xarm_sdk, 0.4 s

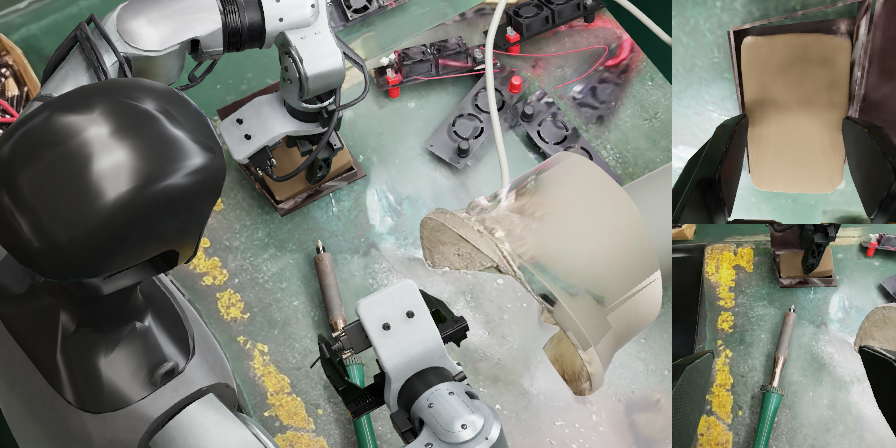R 177 -97 189, 19 80 -57, 97 -23 0, 81. L 280 128 35, -10 2 -99, 25 97 -1, 53. Camera -12 -275 998, 25 30 -92, 77 -64 0
right.set_servo_cartesian([177.3, -97.3, 188.8, 179.5, -55.0, 77.4])
right.set_gripper_position(842)
left.set_servo_cartesian([279.6, 128.0, 34.9, -179.6, -6.1, 165.3])
left.set_gripper_position(547)

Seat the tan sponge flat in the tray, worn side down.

right.set_servo_cartesian([177.3, -97.2, 188.9, 179.5, -55.1, 77.4])
right.set_gripper_position(849)
left.set_servo_cartesian([277.2, 130.3, 32.0, -179.7, -6.6, 165.3])
left.set_gripper_position(620)
